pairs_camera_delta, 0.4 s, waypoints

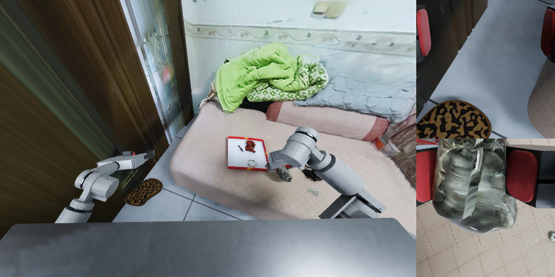R 427 166 816, 30 39 87, 94 -27 -20, 29. L -431 100 931, -2 -9 100, 100 -5 2, 106. Base. Camera 805, 0 -69 -72

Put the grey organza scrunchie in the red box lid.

R: position x=-121 y=-65 z=+44 rotation rx=+2.6 ry=-6.7 rz=-7.1 grip=-10 | L: position x=+0 y=+0 z=+0 rotation rx=-0.1 ry=+0.0 rz=+0.0 | base forward=+0 left=+0 turn_left=+0.0
